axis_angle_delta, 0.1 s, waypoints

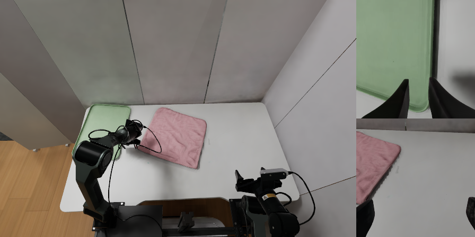R 108 -287 256, 84 4 -54, 6 -100 3, 100. L 345 292 83, 22 47 -86, -7 -87 -49, 22. Camera -105 23 981, 55 -4 -84, -3 -100 2

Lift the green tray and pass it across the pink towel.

left position: 0.8 -0.4 -2.1; rotation: 0.84 0.06 -0.54 2.0; gripper: 2.1
